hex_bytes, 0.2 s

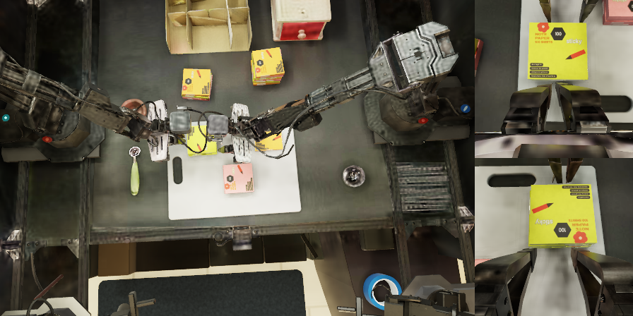R -45 964 242, -61 79 -3, -5 -1 100, 40. L -150 960 250, 52 85 4, 8 0 -100, 4. Camera 1002, 0 98 20, 100 0 0

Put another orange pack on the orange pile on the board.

7E98107688008008004E27DF8057838008037F6F18
